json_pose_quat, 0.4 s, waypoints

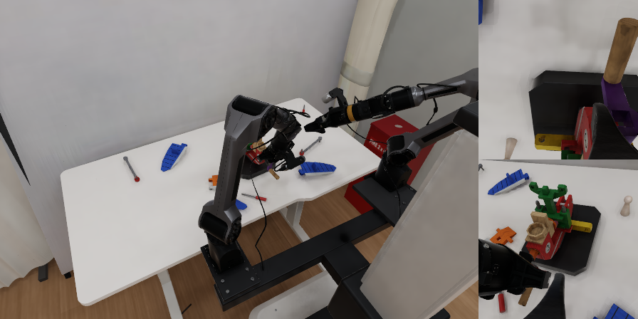R 225 -149 246, 68 43 -60, 40 -90 -19, 81. L 245 0 115, 33 -1 -94, -8 100 -4, 26. Camera -392 449 840, 66 -33 -68, -45 -89 0
{"right": {"position": [0.225, -0.149, 0.246], "rotation": [0.173, -0.882, -0.145, -0.413], "gripper": 0.081}, "left": {"position": [0.245, 0.000, 0.115], "rotation": [0.169, -0.045, 0.984, -0.014], "gripper": 0.026}}

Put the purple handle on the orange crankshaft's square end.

{"right": {"rotation": [0.173, -0.882, -0.146, -0.412], "gripper": 0.080}, "left": {"position": [0.241, 0.000, 0.118], "rotation": [0.167, -0.045, 0.985, -0.017], "gripper": 0.015}}
